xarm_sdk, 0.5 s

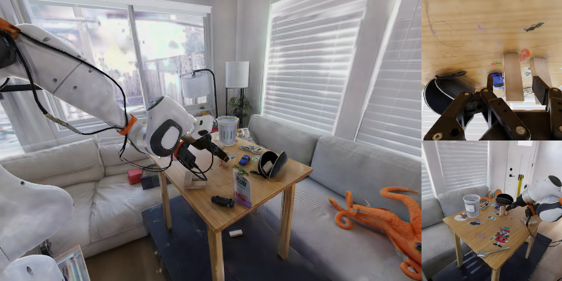R 613 -19 57, 67 -19 -72, 26 97 -1, 58. Camera 124 -454 402, 64 66 -39, 71 -71 -2
arm.set_servo_cartesian([613.4, -18.5, 57.1, -179.3, 43.9, 165.4])
arm.set_gripper_position(560)

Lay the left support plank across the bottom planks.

arm.set_servo_cartesian([616.3, -17.0, 59.6, -180.0, 45.1, 165.2])
arm.set_gripper_position(557)
